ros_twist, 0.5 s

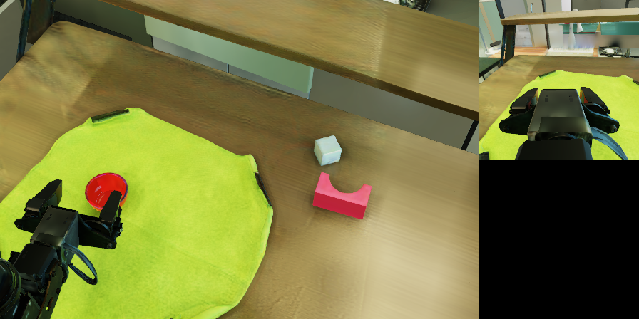R 303 69 70, 94 23 -25, 22 -97 -7, 56. Camera 38 -224 640, 53 24 -81, 41 -91 0

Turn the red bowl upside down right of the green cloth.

twist: {linear: {x: 0.012, y: 0.002, z: -0.040}, angular: {x: -0.09, y: -0.19, z: 0.02}}
gripper: {position: 0.056}
